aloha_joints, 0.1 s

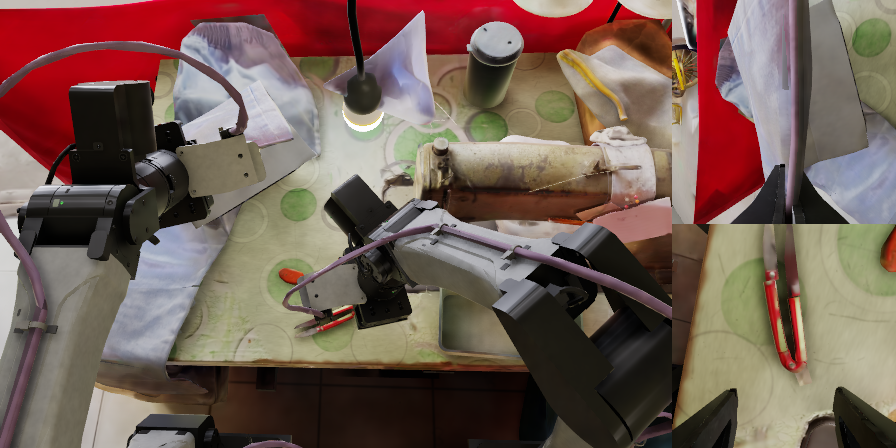R joints 42 104 56 -33 -14 -64, 216 24 64, -6 26 -96, 96 28 2, 48. L joints 0 67 61 -44 2 77, 322 215 281, 64 -3 -76, -75 -23 -62, 2. Camera -2 3 859, 39 7 -92, 3 -100 -6
[0.004, 1.167, 1.067, -0.770, 0.029, 1.341, 0.02, 0.728, 1.822, 0.970, -0.584, -0.237, -1.116, 0.53]

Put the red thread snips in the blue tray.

[0.004, 1.166, 1.066, -0.770, 0.029, 1.342, 0.00, 0.742, 1.892, 1.035, -0.632, -0.208, -1.188, 0.53]
